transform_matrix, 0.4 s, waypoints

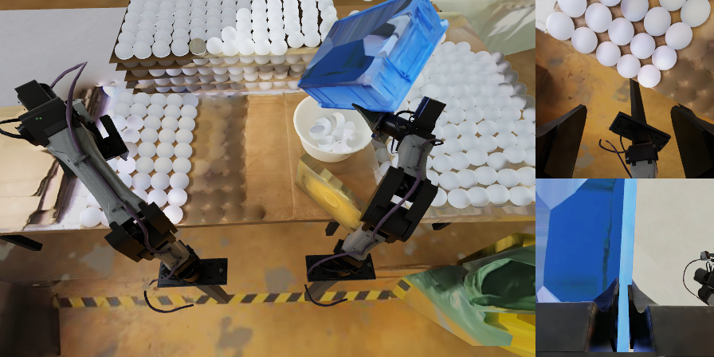R 384 -270 324, 68 72 -14, -69 56 -46, 7. L 215 405 312, 40 22 -89, 49 -87 0, 87. Camera -180 11 911, 49 -2 -87, -4 -100 1
right matrix: 0.259 -0.686 0.680 0.384 -0.410 0.560 0.721 -0.270 -0.875 -0.465 -0.136 0.324; gripper: 0.007
left matrix: 0.777 0.487 0.399 0.215 0.434 -0.873 0.220 0.405 0.456 0.002 -0.890 0.312; gripper: 0.087

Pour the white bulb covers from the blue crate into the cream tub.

right matrix: 0.393 -0.656 0.645 0.371 -0.506 0.432 0.747 -0.241 -0.768 -0.619 -0.162 0.334; gripper: 0.000
left matrix: 0.777 0.486 0.399 0.215 0.434 -0.874 0.220 0.405 0.456 0.002 -0.890 0.312
